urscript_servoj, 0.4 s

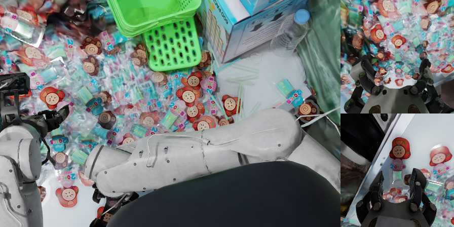R joints -31 -96 -13 -65 -67 -55 38, 219 139 42, -21 17 -96, 58 82 2, 73. L joints 82 -78 -84 -106 76 -1 -70, 454 246 166, 55 -9 -83, -15 -99 0, 120. Camera 181 8 1123, 19 -5 -98, -27 -96 0
servoj([-0.5353, -1.6763, -0.2316, -1.1291, -1.1765, -0.9636, 0.6550]) # right
rq_move(101) # right
servoj([1.4268, -1.3578, -1.4732, -1.8433, 1.3218, -0.0097, -1.2220]) # left
rq_move(0) # left

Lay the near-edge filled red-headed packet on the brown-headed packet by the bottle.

servoj([-0.4767, -1.7586, -0.3551, -1.0412, -1.1367, -0.9374, 0.5696]) # right
rq_move(103) # right
